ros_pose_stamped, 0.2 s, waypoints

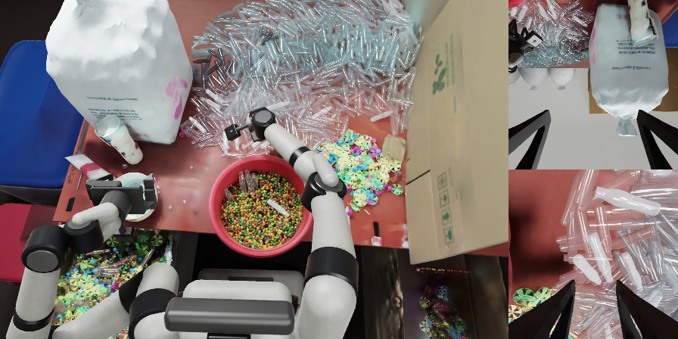R 578 -23 118, 11 -3 -99, 92 37 9, 43. L 278 257 447, 80 4 -60, -4 100 2, 89. Camera 5 -41 1182, 38 3 -92, 4 -100 -1
right_pose: {position: {x: 0.5783, y: -0.0233, z: 0.1179}, orientation: {x: 0.561, y: 0.826, z: 0.018, w: 0.057}}
right_gripper: {position: 0.0428}
left_pose: {position: {x: 0.2785, y: 0.2570, z: 0.4472}, orientation: {x: -0.012, y: 0.894, z: 0.017, w: 0.448}}
left_gripper: {position: 0.0894}

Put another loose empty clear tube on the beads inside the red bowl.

right_pose: {position: {x: 0.5812, y: -0.0209, z: 0.1107}, orientation: {x: 0.560, y: 0.826, z: 0.021, w: 0.056}}
right_gripper: {position: 0.0433}
left_pose: {position: {x: 0.2784, y: 0.2570, z: 0.4474}, orientation: {x: -0.012, y: 0.894, z: 0.018, w: 0.448}}
